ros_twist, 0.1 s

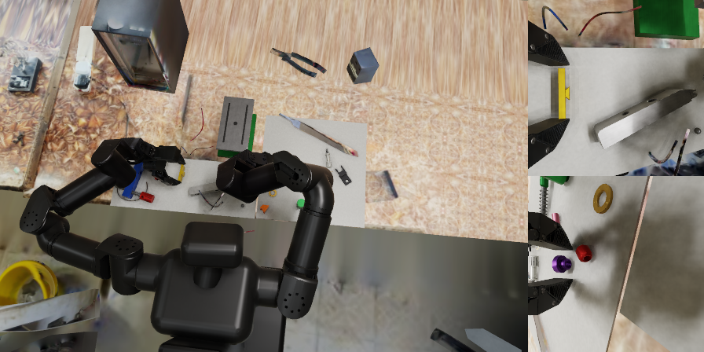R 420 -176 22, 21 -61 -76, 95 33 0, 38. L 361 205 21, -2 -43 -90, -100 5 0, 67. Camera -20 -146 1445, 28 3 -96, 13 -99 0

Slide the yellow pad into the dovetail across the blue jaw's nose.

right_twist: {linear: {x: 0.000, y: 0.000, z: 0.000}, angular: {x: 0.00, y: 0.00, z: 0.00}}
right_gripper: {position: 0.038}
left_twist: {linear: {x: 0.000, y: 0.000, z: 0.000}, angular: {x: 0.00, y: 0.00, z: 0.00}}
left_gripper: {position: 0.026}
